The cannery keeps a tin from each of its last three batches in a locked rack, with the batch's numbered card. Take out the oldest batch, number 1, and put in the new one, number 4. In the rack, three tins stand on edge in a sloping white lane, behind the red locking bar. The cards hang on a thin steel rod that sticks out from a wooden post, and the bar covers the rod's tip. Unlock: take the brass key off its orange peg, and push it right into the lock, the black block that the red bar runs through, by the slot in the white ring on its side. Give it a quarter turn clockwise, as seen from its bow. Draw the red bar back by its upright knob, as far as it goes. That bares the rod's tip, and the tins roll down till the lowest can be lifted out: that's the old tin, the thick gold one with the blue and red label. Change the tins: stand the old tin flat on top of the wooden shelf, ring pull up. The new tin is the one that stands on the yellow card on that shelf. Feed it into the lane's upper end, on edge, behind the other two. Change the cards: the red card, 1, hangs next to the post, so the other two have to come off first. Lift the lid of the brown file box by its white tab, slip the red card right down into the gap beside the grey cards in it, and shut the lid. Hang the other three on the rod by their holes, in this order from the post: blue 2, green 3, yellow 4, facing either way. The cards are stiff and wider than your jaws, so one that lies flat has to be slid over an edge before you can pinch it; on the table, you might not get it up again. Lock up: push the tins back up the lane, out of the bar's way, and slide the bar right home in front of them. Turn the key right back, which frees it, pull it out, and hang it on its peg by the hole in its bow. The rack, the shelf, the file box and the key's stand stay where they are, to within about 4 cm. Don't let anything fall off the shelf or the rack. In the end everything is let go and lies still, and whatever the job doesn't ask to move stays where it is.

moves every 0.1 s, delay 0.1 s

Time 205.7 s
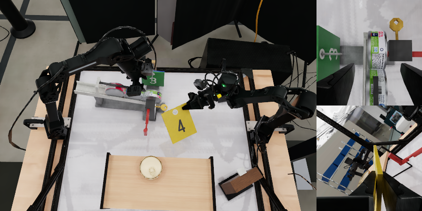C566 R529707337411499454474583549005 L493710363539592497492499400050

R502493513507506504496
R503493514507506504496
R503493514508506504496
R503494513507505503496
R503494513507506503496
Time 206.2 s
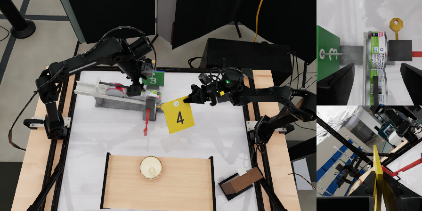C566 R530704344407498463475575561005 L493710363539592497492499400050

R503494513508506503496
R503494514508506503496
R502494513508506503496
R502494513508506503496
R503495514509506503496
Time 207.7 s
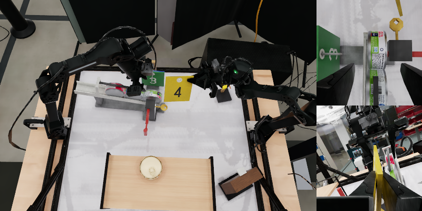C566 R534698364400496492491537593005 L493710363539592497492499400050

R500498515511507502496
R498500514511507501496
R496503514511506500496
R495503513511506500496
R493506509509505499496
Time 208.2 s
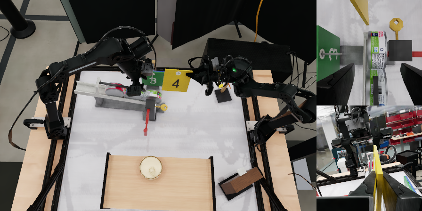C566 R533699372400495503502519598005 L493710363539592497492499400050

R491508506506503498496
R490509504505502497496
R490509504505502497496
R490510502504501497496
R490510501503501497496
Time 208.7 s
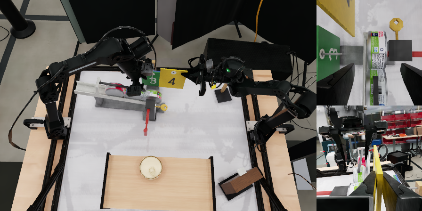C566 R529703374400499507507508599005 L493710363539592497492499400050

R490510500502500497496
R490509499
R490509499501500498496
R490510500501500498496
R490510500501500498496
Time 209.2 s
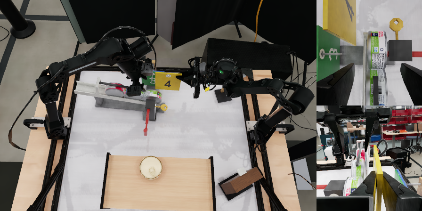C566 R524709374400503507507505600005 L493710363539592497492499400050

R491511499501500498496
R491510500501500498496
R491510500
R490510500501500499496
R491510500
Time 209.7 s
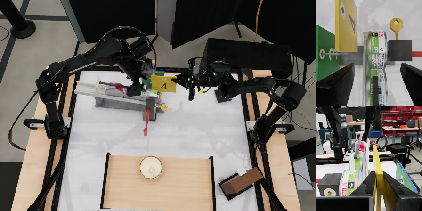C566 R519715374400507506507504600005 L493710363539592497492499400050

R491510500501500499496
R491511500
R490511500501500499496
R491509501
R492509501
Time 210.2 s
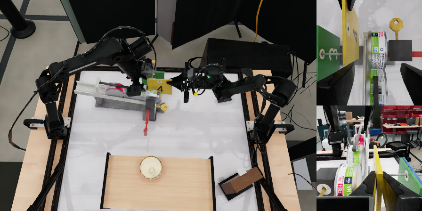C566 R515720374401509507507502600005 L493710363539592497492499400050

R492508501500500499496
R493507500
R493506500
R495506500
R495505500
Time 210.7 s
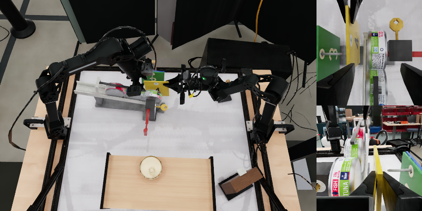C566 R511725374401510506507502600005 L493710363539592497492499400050

R495504501
R496504501
R496504500
R496503500
R497503500
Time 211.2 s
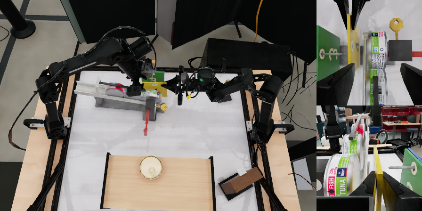C566 R509728374401510506507502600005 L493710363539592497492499400050

R497503500
R497502501
R497503500
R497502500
R497503501
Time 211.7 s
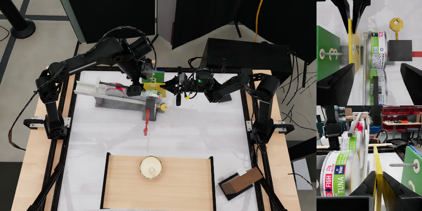C566 R508730374401510506507502600005 L493710363539592497492499400050

R496503500
R496502501
R497502500
hold
hold
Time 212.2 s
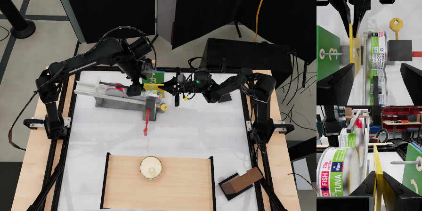C566 R506731374401510506507502600005 L493710363539592497492499400050

hold
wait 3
R499499502
R499499504
R499499503
R500499504
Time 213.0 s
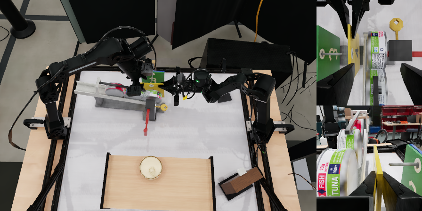C566 R506731375401510507507501600005 L493710363539592497492499400050

R499498504
R499499503
R500500503
R500500504501500499496
R500499504
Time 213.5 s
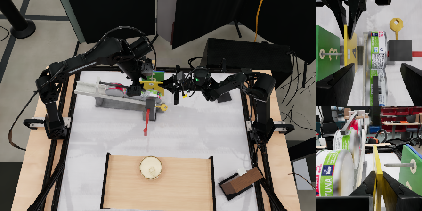C566 R506731377401510507507502600005 L493710363539592497492499400050

R501500503
R500499503
R500500504
R500500505
R501500504
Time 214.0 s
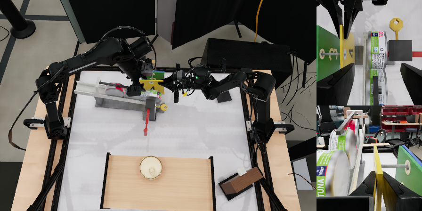C566 R506730379401510507507501600005 L493710363539592497492499400050

R500500504
R500501504
R501500505
R501499504
R500499503
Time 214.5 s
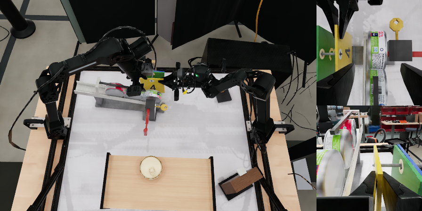C566 R506731381401510507507501600005 L493710363539592497492499400050

R500500504
R500500505
R500500504
hold
hold
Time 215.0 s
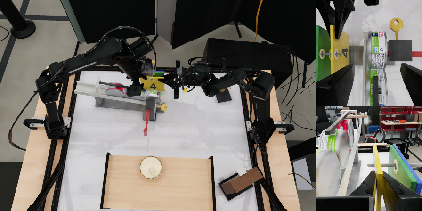C566 R506731383401511507507501600005 L493710363539592497492499400050

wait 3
R500500501 L502505499
R500500501 L504510500
R501500503 L506514500
R501502504 L507514501
R500501503500500500514 L506514500
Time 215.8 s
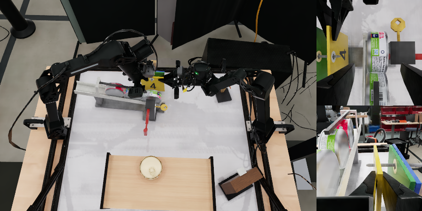C566 R506731383401510507507501600005 L494714363539592496492500400050

R500500501500500500511 L506512500
R500500500500500501509 L505511500
L504509501
R506501499 L502505500
R512500499
